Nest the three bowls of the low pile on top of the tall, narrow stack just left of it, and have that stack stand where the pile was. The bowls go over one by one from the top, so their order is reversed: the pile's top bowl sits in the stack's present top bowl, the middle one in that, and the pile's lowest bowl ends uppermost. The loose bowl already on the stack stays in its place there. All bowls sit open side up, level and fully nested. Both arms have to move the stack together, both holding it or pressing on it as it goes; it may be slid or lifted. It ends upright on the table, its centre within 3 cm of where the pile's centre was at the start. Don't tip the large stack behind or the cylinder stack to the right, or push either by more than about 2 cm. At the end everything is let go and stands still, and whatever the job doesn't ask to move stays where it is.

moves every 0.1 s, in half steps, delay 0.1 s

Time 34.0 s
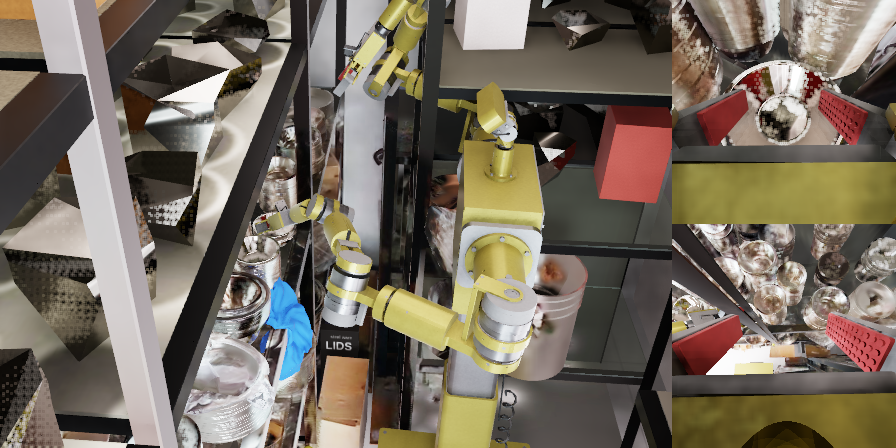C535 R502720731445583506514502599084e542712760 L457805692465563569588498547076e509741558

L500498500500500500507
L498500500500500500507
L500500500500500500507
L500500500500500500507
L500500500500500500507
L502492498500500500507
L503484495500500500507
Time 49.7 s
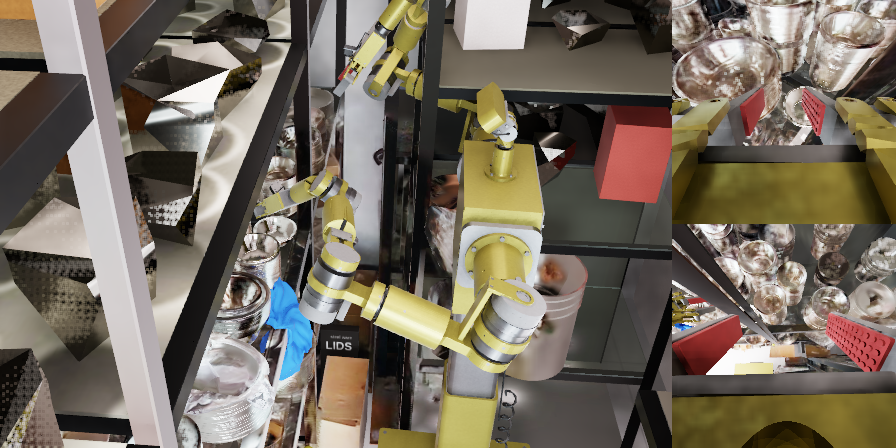C535 R502720731445583506514502599084e542712760 L455781673458563565584500554043e503722540

L527570605502508502500e533560594
L528554583500508502500e533546576
L521530550e523528545
L511512519e508512517
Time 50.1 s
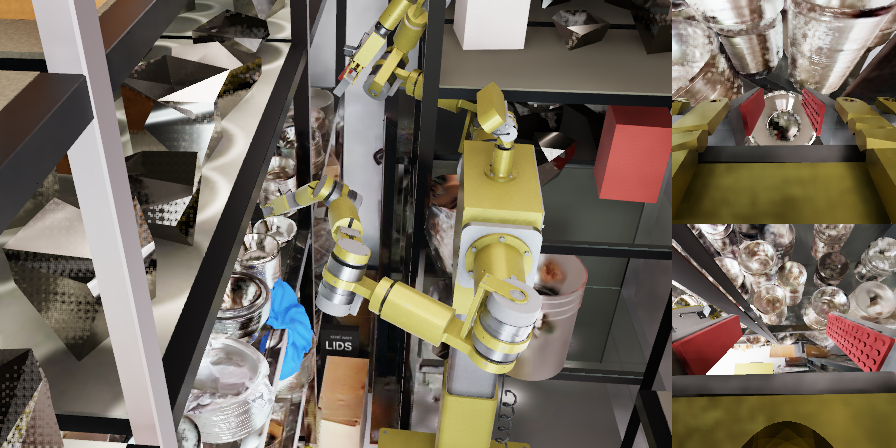C535 R502720731445583506514502599084e542712760 L459792691461562568587500550043e508732555

L505504505
hold
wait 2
L490534499e498522500
L478596501e501560506
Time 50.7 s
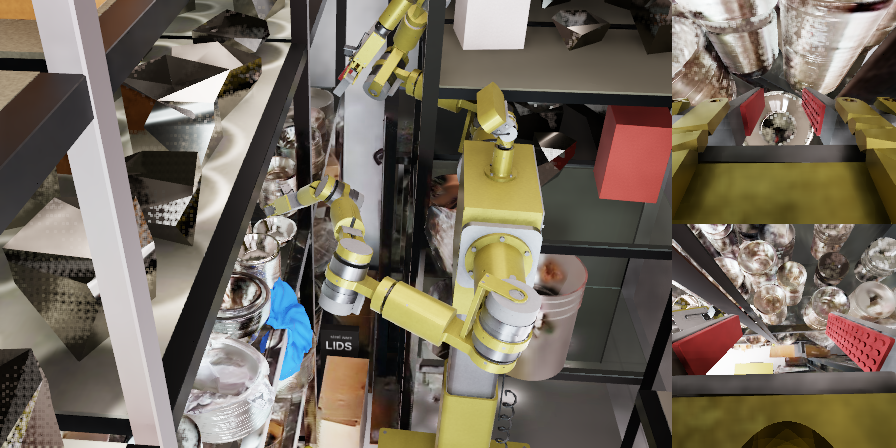C535 R502720731445583506514502599084e542712760 L459795692461562568587500550043e509736558

L482610499e503566508
L495558497e502532502
L500514498
hold
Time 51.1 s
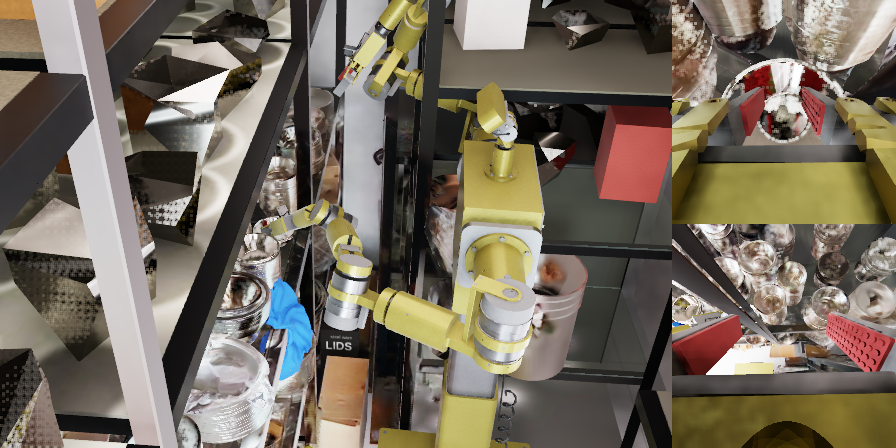C535 R502720731445583506514502599084e542712760 L456810691461563568587500550043e510743559

hold
hold
L500500500502500500540
L500500502502500500540
L500500500500500500530
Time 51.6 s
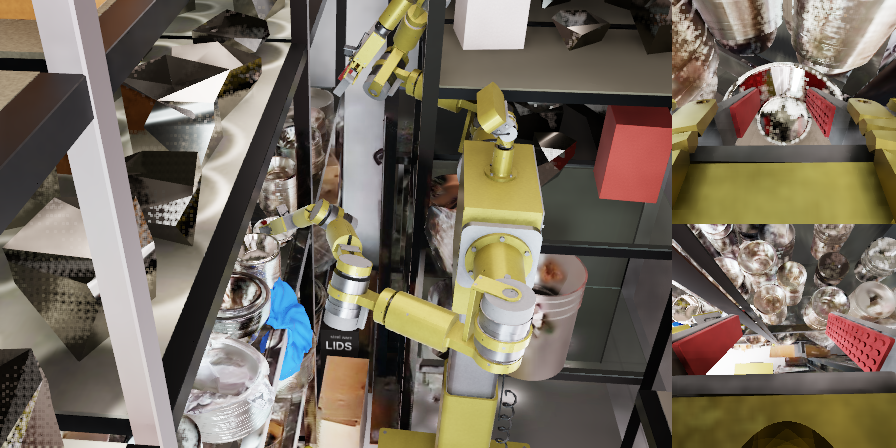C535 R502720731445583506514502599084e542712760 L456809692461562568587500550072e510743559

L500500500500500500511
L500500500500500500505
L500500500500500500505
L500500500500500500505
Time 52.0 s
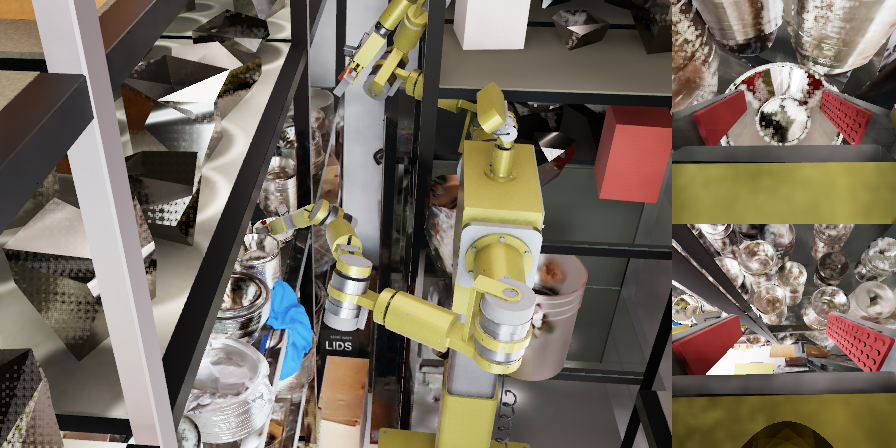C535 R502720731445583506514502599084e542712760 L456809692461562568587500550078e510743558

L500500500500500500505
L500500500500500500505
L500500500500500500505
L500500500500500500505
L500500500500500500486
L500500500500500500486
L500500500500500500488
hold
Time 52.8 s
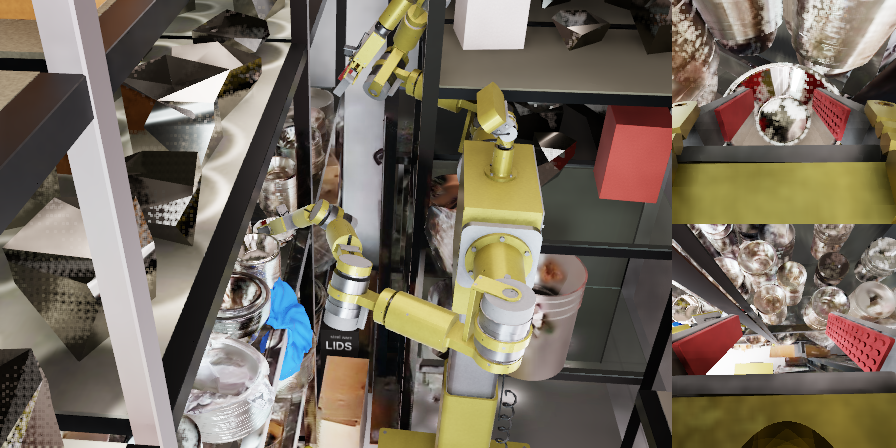C535 R502720731445583506514502599084e542712760 L456809692461562568587500550060e510743558

hold
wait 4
L500502498
hold
L502504500
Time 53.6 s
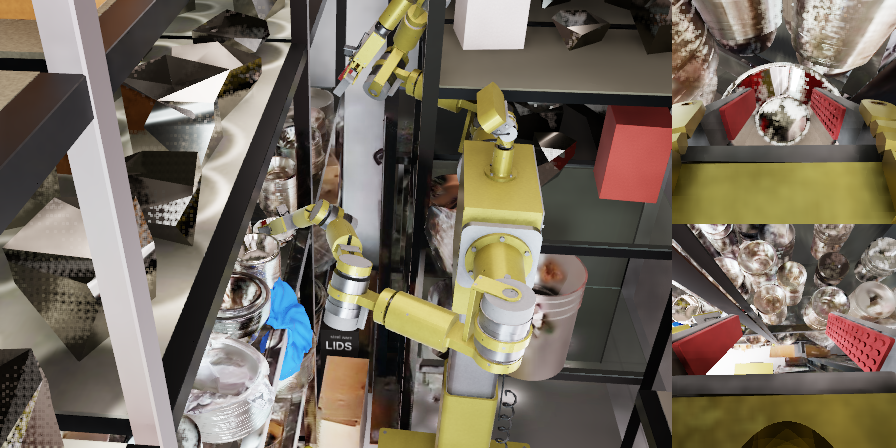C535 R502720731445583506514502599084e542712760 L456809692461562568587500550061e510743558

hold
hold
hold
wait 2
L500500498500500500522
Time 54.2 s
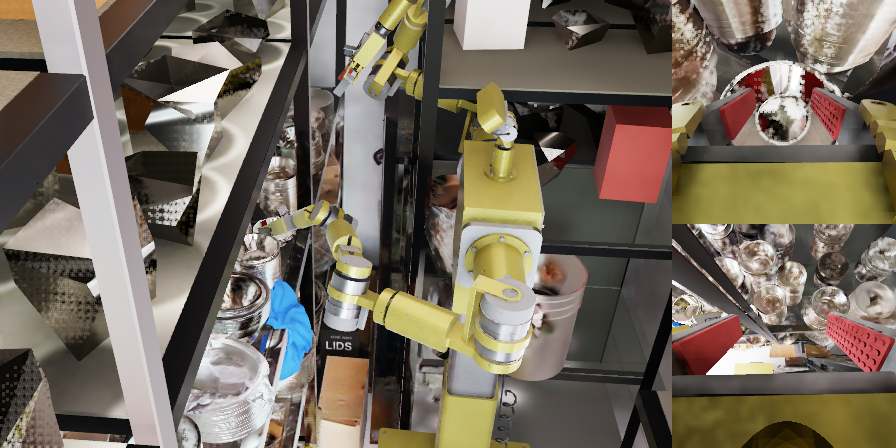C535 R502720731445583506514502599084e542712760 L456810692461562568587500550061e509744558

L500500498500500500522
L500500500500500500516
L500500500500500500508
L500500500500500500508
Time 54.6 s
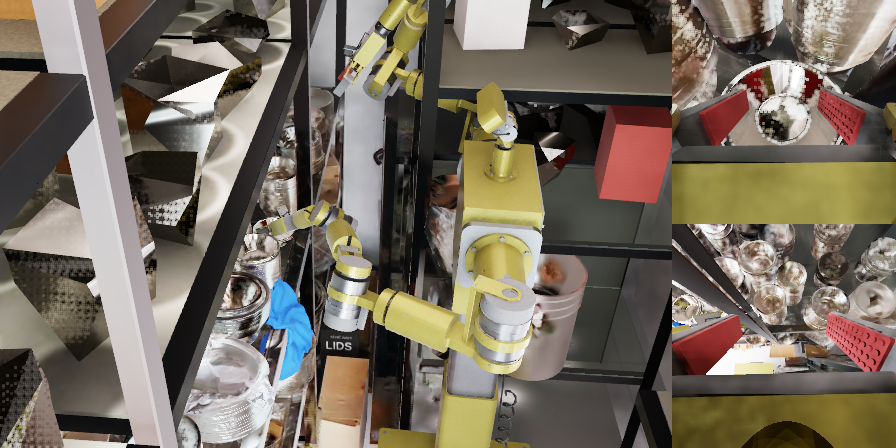C535 R502720731445583506514502599084e542712760 L456810691461562568587500550075e509743558

L500500500500500500508
L500500500500500500508
L500500500500500500508
L500500500500500500508
L500500500500500500508
L500498500500500500508
L500494500500500500508
L500490500500500500508
L500488500500500500508
L502482498500500500508
L503478495500500500508
L501478494500500500508
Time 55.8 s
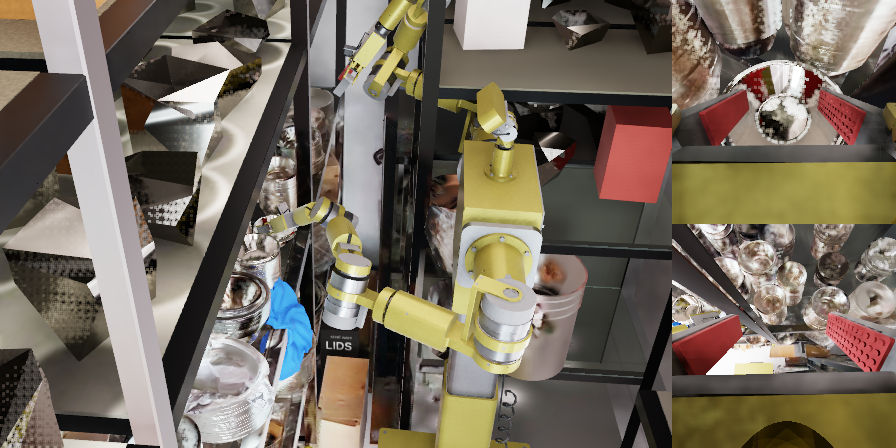C535 R502720731445583506514502599084e542712760 L457806691461562568587500549075e509742557

L501478494500500500508
L501488496500500500508
L500496498500500500508
L500498500500500500508
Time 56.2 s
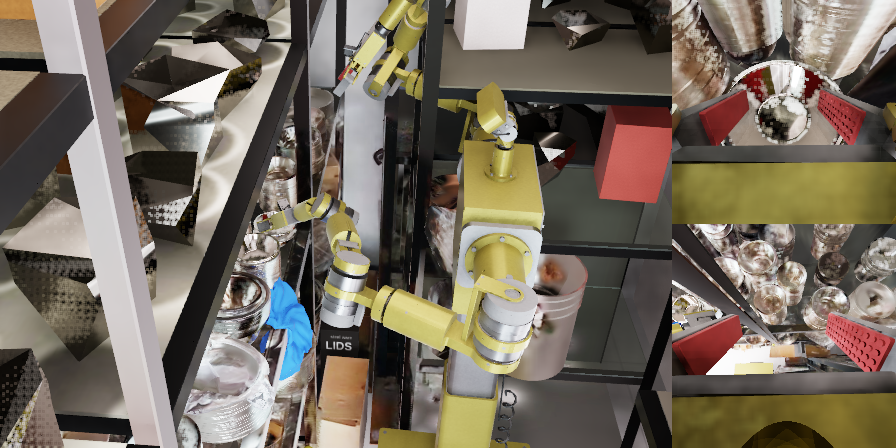C535 R502720731445583506514502599084e542712760 L457804690461562568587500549075e508739556

L500500500500500500508
L500500500500500500508
L500500500500500500508
L502496498500500500508
L503490495500500500508
L505484493500500500508
L507480491500500500508
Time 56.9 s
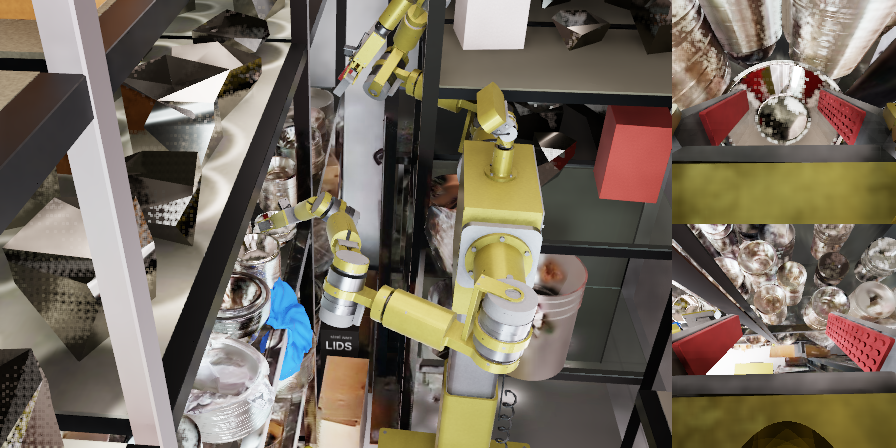C535 R502720731445583506514502599084e542712760 L458802689462563568587499549075e507738555

L506478487500500500508
L508474483500500500508
L505472481500500502508
L503474481500500502508
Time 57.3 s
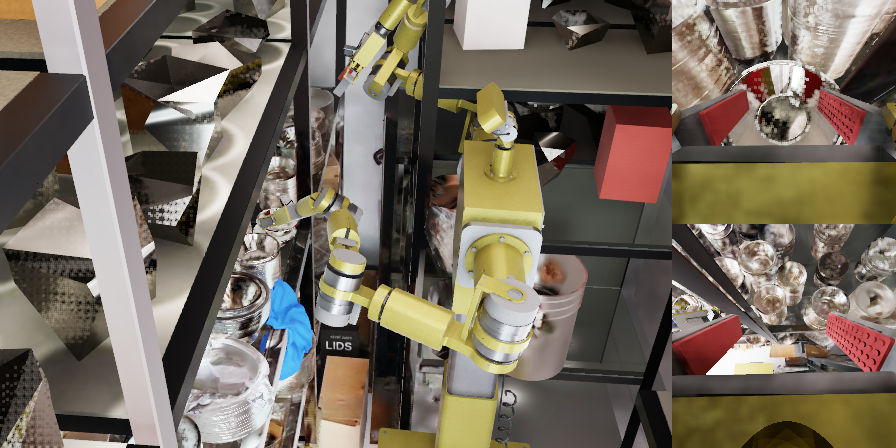C535 R502720731445583506514502599084e542712760 L460797686461562568587500550075e505734551

L503476479500500500508
L503474477500500500508
L501474478500500500508
L499476478502498500508
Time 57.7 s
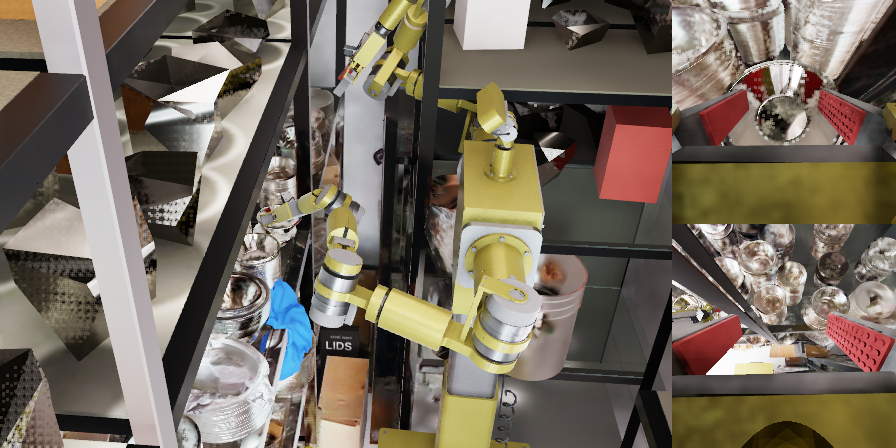C535 R502720731445583506514502599084e542712760 L461791681461562568587500549075e503731546

L497476476502496500508
L497476476500496500508
L497476476500496500508
L495476477500496500508
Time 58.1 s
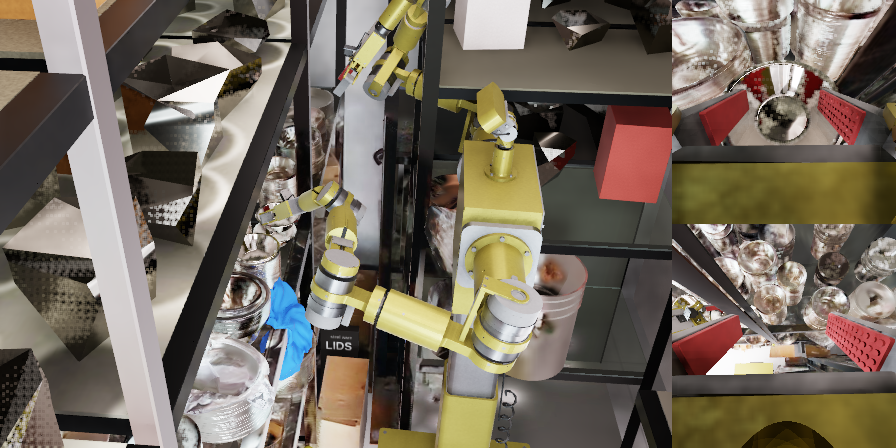C535 R502720731445583506514502599084e542712760 L460786676460562567585499552075e502728541

L495478477500496500508
L495478477500496500508
L495478477500496502508e499476482
L492478475500496502508
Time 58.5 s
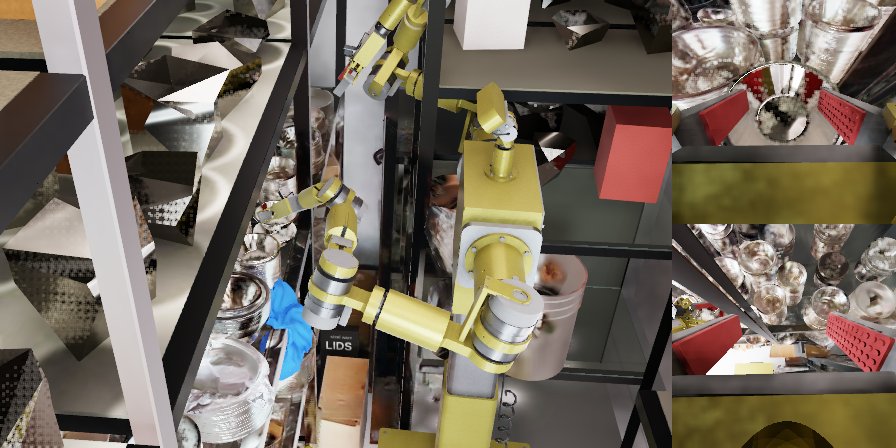C535 R502720731445583506514502599084e542712760 L459782670457562566583499555075e501724537

L492478473498496500508
L492480475500496500508
L493480477500496500508
L492482475500496500508
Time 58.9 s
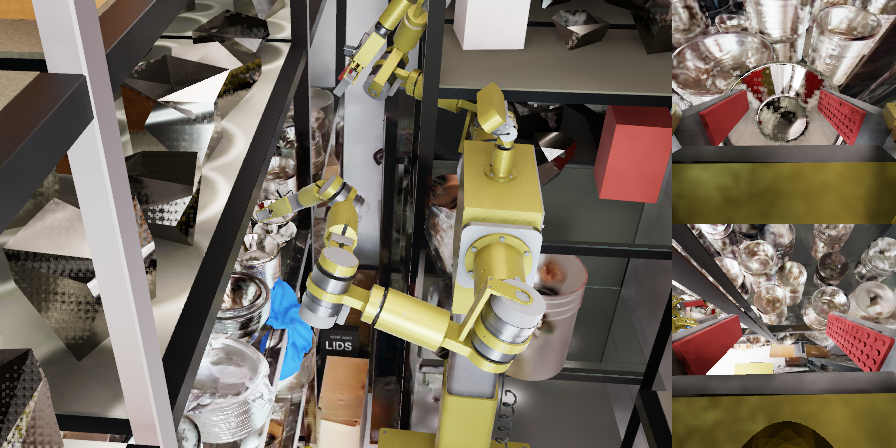C535 R502720731445583506514502599084e542712760 L458777665455562564582500558075e501721532

L492480475500496500508
L492482473500496500508
L492480473500496500508
L490482473500496500508
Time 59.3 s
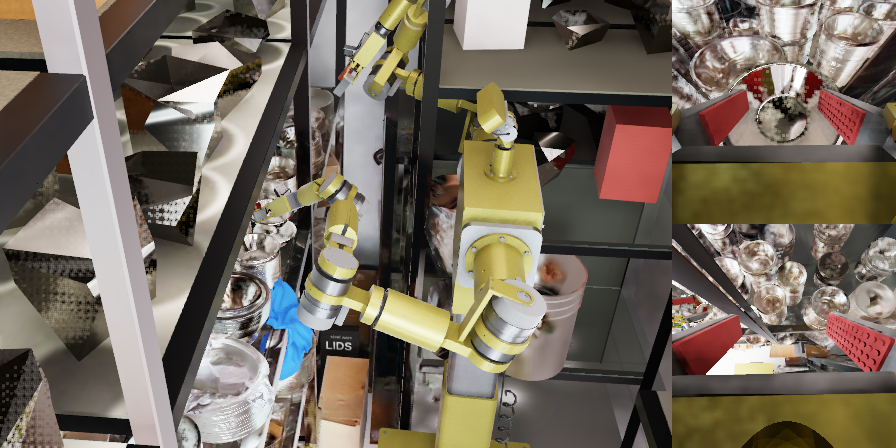C535 R502720731445583506514502599084e542712760 L456773659453563562580500560075e501718528

L490482475500496500508
L490482473500496500508
L490482475500496502508
L493488479500496500508
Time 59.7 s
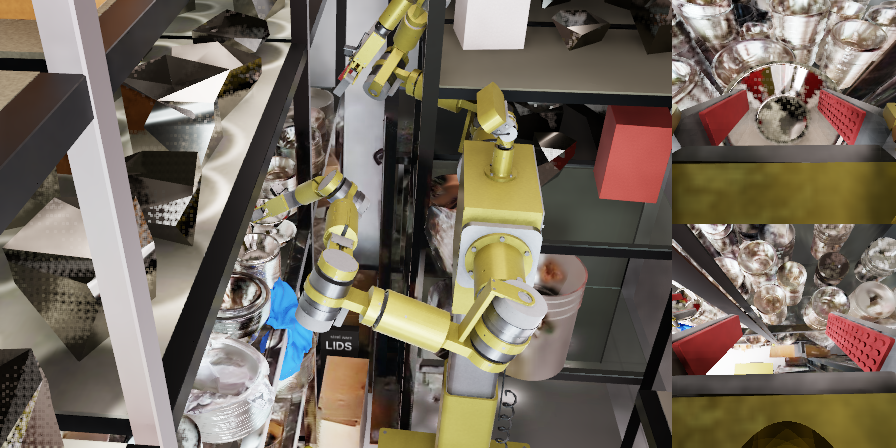C535 R502720731445583506514502599084e542712760 L454770653451562561578500562075e500716524

L494490483500498500508
L494490485500498500508
L494492485500498500508
L494492487500498500508
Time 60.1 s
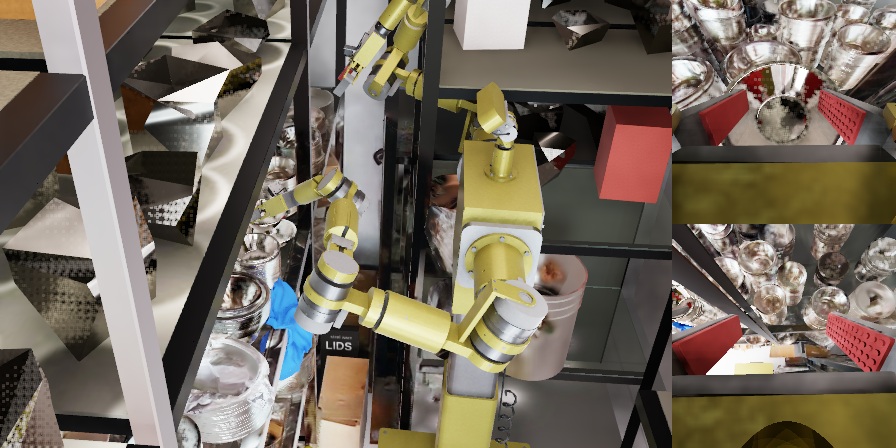C535 R502720731445583506514502599084e542712760 L453768650450562560577500564075e501715521

L494492489500498500508
L496492488500498500508
L496494488500498500508
L495494491500498500508
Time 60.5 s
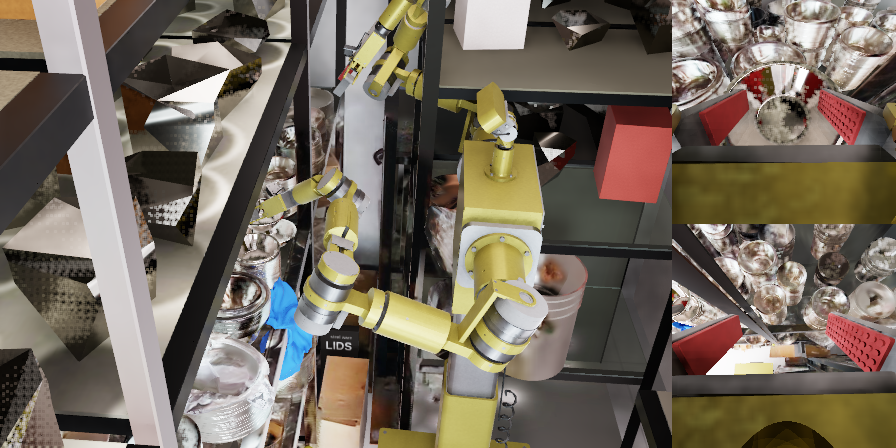C535 R502720731445583506514502599084e542712760 L452766647449562559576500565075e501714519

L497496492500498500508
L497496492500498500508
L497496492500500500508
L497496496500500500508
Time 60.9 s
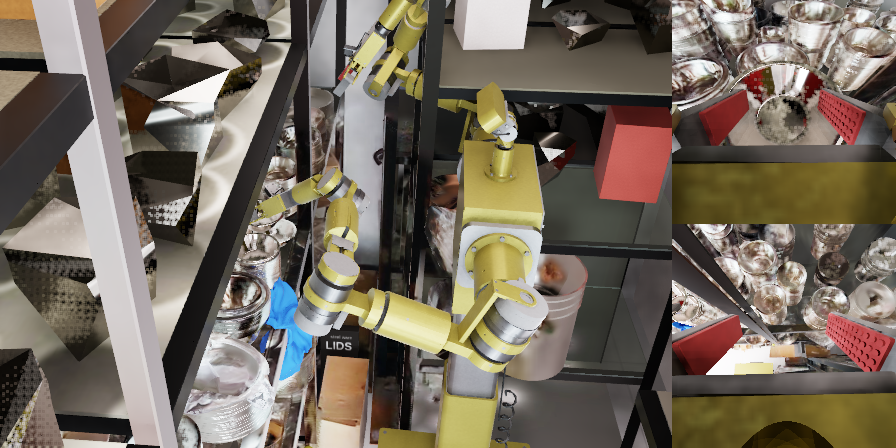C535 R502720731445583506514502599084e542712760 L451765645449563559575500566075e501713518

L497496496500498500508
L499498494500500500508
L497498494500500500508
L497498496500498500508
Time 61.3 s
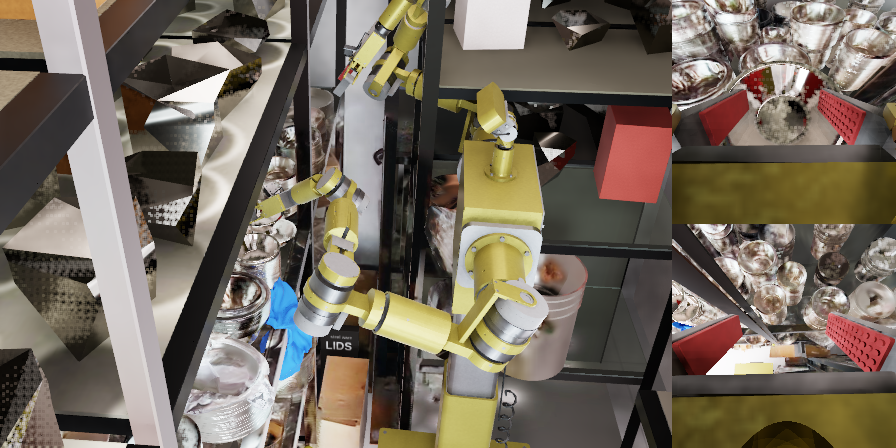C535 R502720731445583506514502599084e542712760 L451765644448563558575500566075e501713517

L499498496500500500508
L497498496500500500508
L497496496502498500508
L499498496500500500508
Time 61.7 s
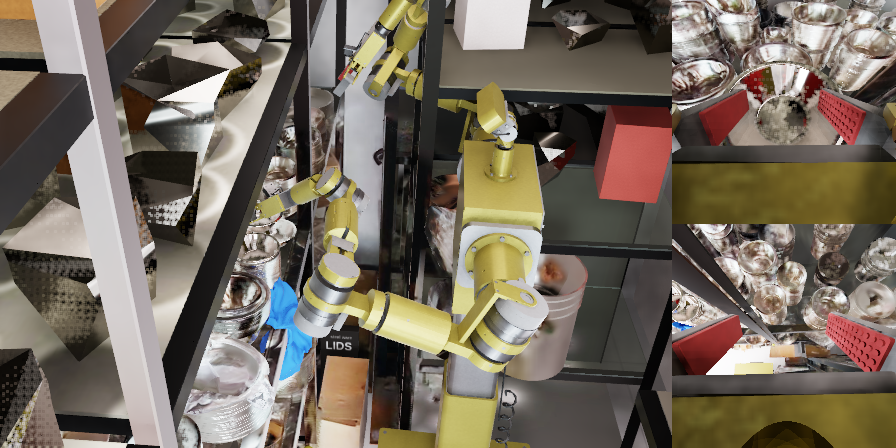C535 R502720731445583506514502599084e542712760 L451764644448563558575500567075e501713517

L499498496500500500508
L497498496500498500508
L497498496500500500508
L498498498500500502508
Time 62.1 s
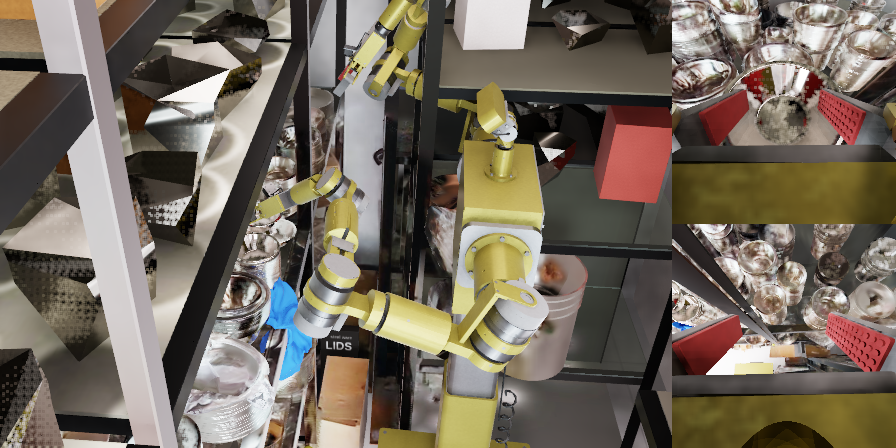C535 R502720731445583506514502599084e542712760 L450764643448563558574500567075e501713516

L497498496500500500508
L499498496500500500508
L500500498500498500508
L500500500500500500508
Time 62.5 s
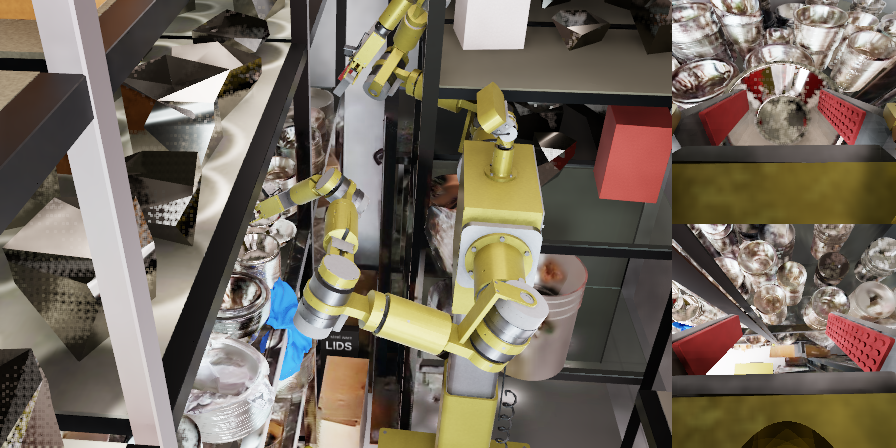C535 R502720731445583506514502599084e542712760 L450763642447562558574500567075e501713515

L500500500500500500508
L500500500500500500508
L499504496500500500508
L497510490500500500508
L496518488500500500508
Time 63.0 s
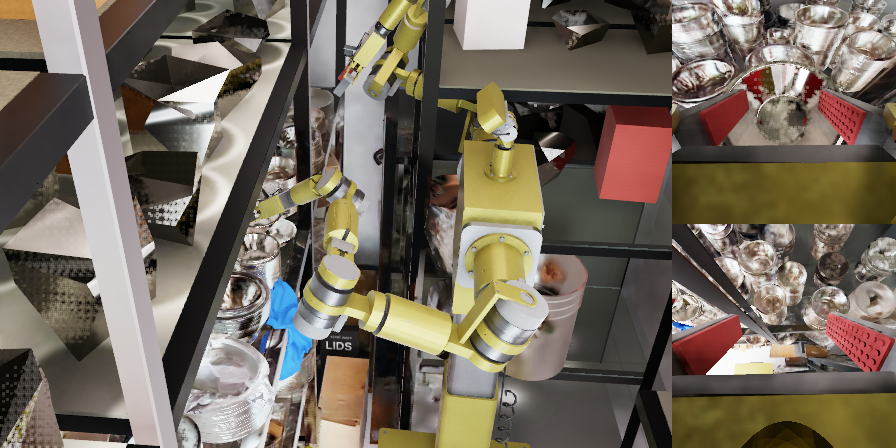C535 R502720731445583506514502599084e542712760 L450764641447562558574500567075e501713515

L496524486500500500508
L496526488500500500508
L497526490500500500508
L499518494500500500508
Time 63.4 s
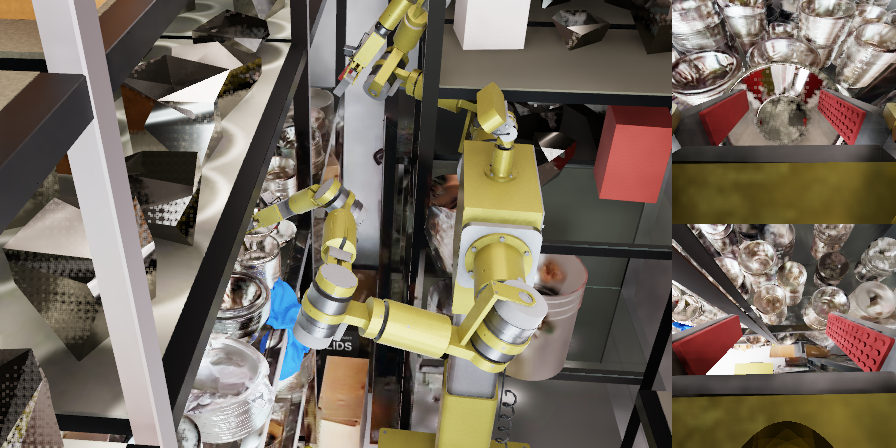C535 R502720731445583506514502599084e542712760 L449769639447562558574501567075e500716512

L499518496500500500508
L497522496500500500508
L499522496500500500508
L500520498500500500508
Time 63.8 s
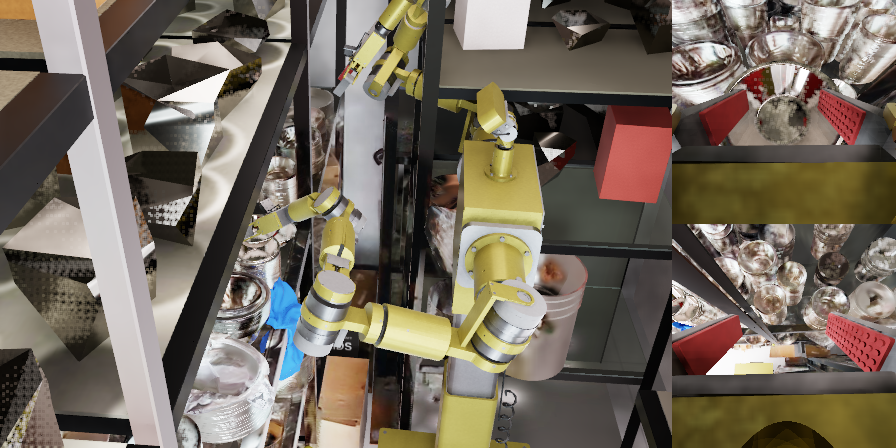C535 R502720731445583506514502599084e542712760 L448773638447562558574501567075e499719511

L500518498500500500508
L500516498500500500508
L500514500500500500508
L500514498500500500508
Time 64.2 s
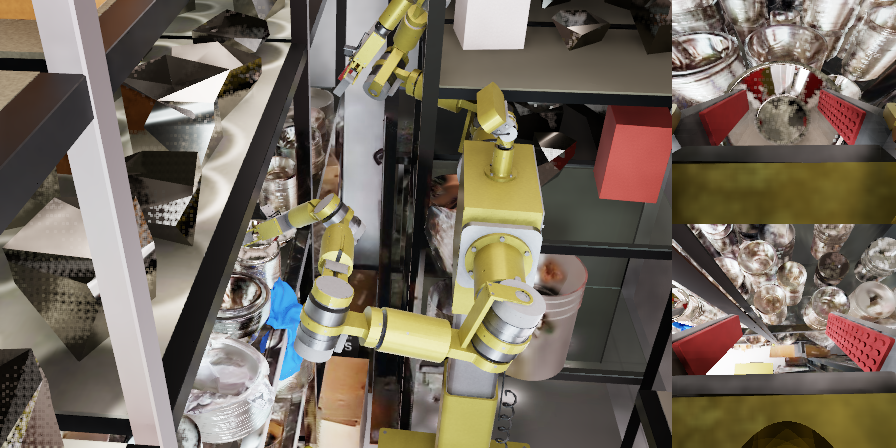C535 R502720731445583506514502599084e542712760 L448776638447562558574501567075e498721511

L500514498500500500508
L500512500500500500508
L500510500500500500508
L500510500500500500508
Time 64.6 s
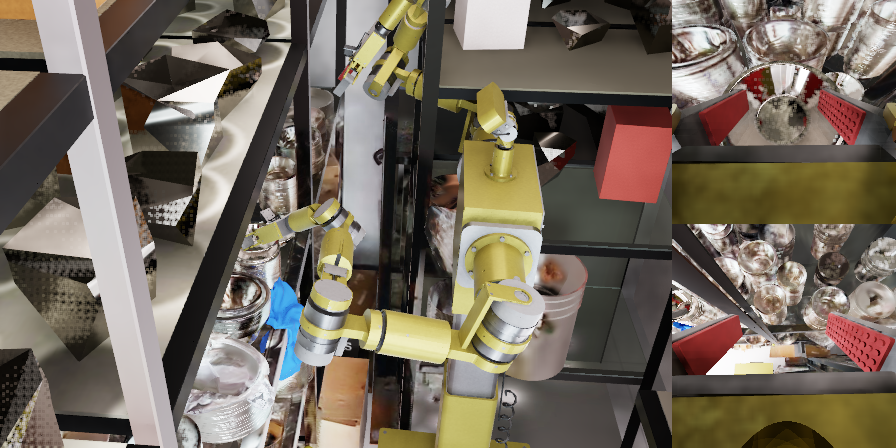C535 R502720731445583506514502599084e542712760 L448779638447562558574501567075e498723511

L500510500500500500508
L500506500500500500508
L500506500500500498508
L500506500500500500508
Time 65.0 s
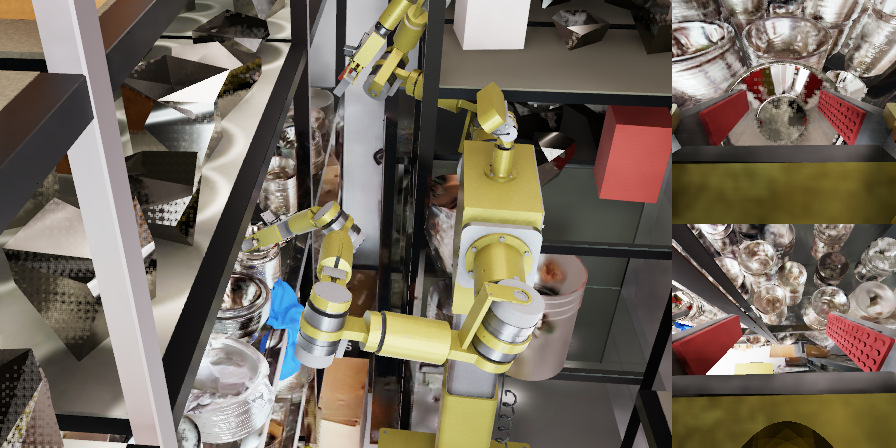C535 R502720731445583506514502599084e542712760 L448780638447562558574501567075e498724510

L500504500500502500508
L500506500500500500508
L500506500500500500508
L500504500500500500508
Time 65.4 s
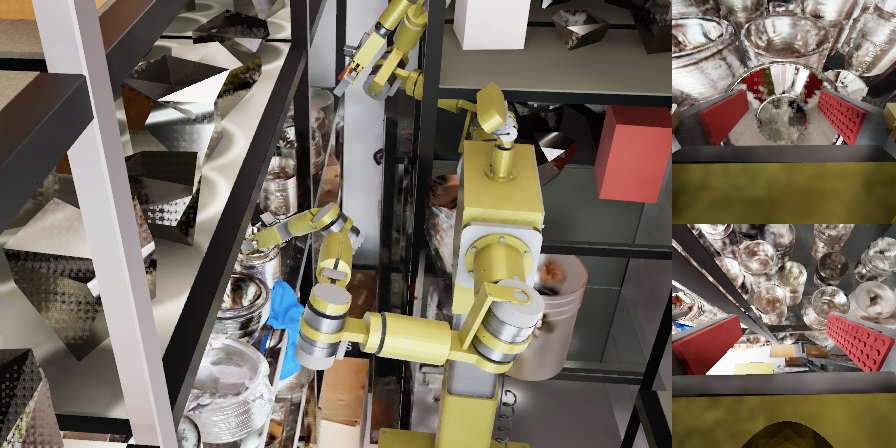C535 R502720731445583506514502599084e542712760 L448782638447562558574501567075e497725510

L500504498500500500508
L500506500500500500508
L500504500500500500508
L500502500500500500508
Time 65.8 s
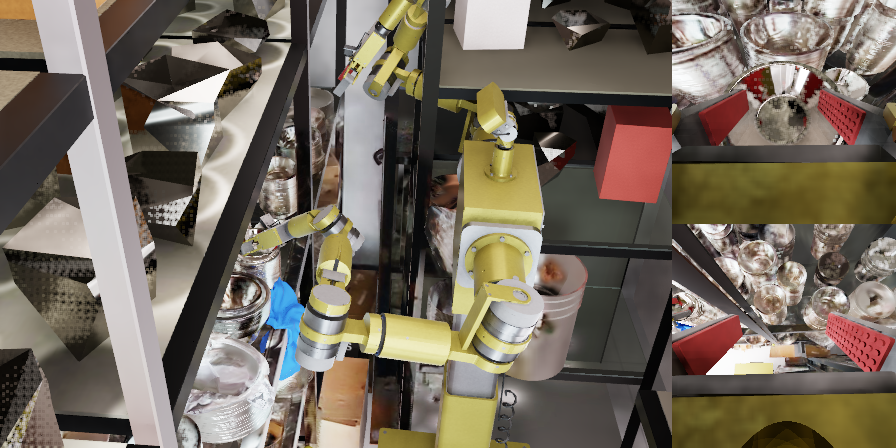C535 R502720731445583506514502599084e542712760 L448782638447562558574500567075e497726510

L500504500500500500508
L500504500500500500508
L500504500500500500508
L500506500500500500508
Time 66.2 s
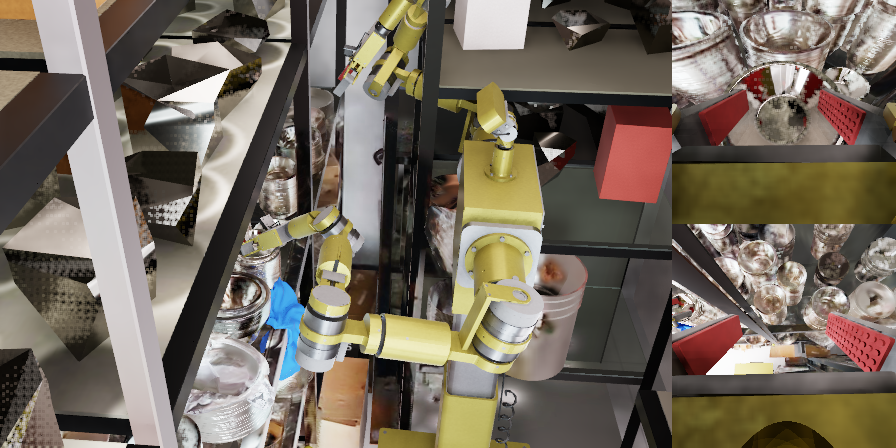C535 R502720731445583506514502599084e542712760 L448783638447562558574501567075e497726510

L500504500500500500508
L500500500500500500508
L500500500500500500508
L502500500500500500508
L502502500500500500508
L500504500500500500508
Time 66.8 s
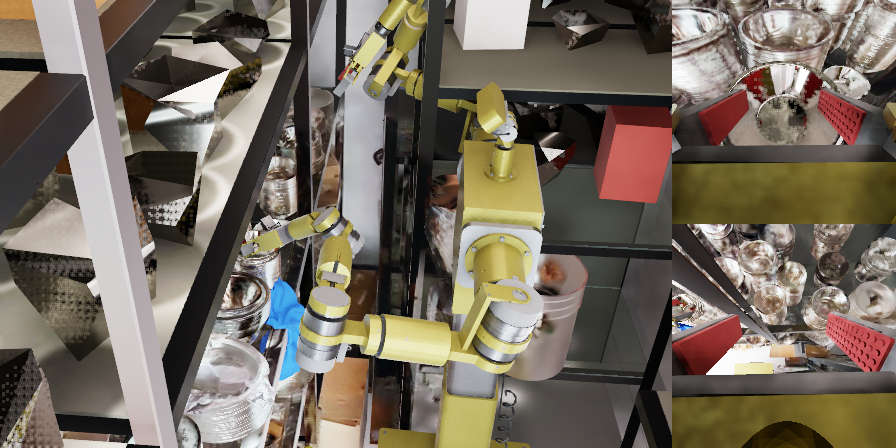C535 R502720731445583506514502599084e542712760 L448784638447562558574501567075e497727510

L500506500500500500508
L500506500500500500508
L500504500500500500508
L500504500500500500508
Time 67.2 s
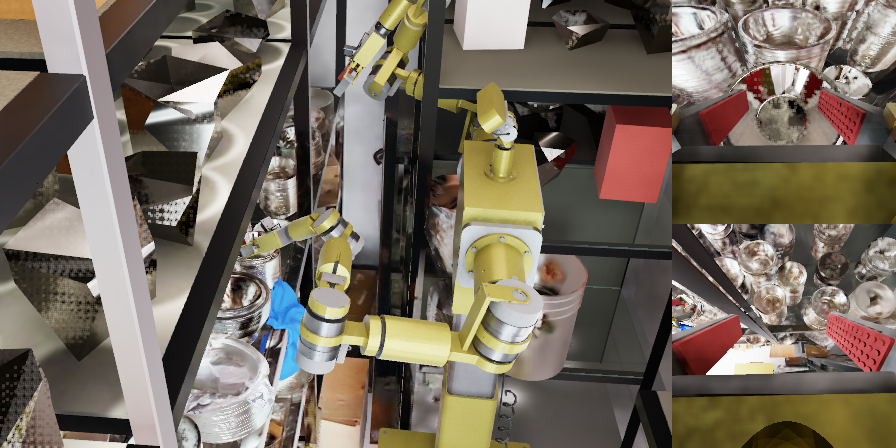C535 R502720731445583506514502599084e542712760 L448785638447562558574501567075e497727510

L500506500500500500508
L500500500500500500508
L500500500500500500508
L500502500500500500508
